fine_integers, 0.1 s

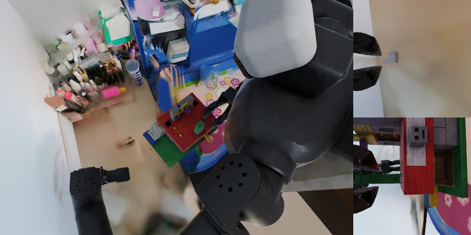R 155 -10 150, 34 91 -26, -94 35 0, 29. L 428 430 52, 21 17 -96, -66 75 -1, 19. Camera 111 304 1000, 17 -30 -94, -86 -51 0
15471,-992,14992,-10877,15767,8426,2878,42750,42958,5194,-10144,26996,1267,1872

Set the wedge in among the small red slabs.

15466,-984,14985,-10876,15761,8420,2953,43019,43379,2944,-10145,27038,1296,2000
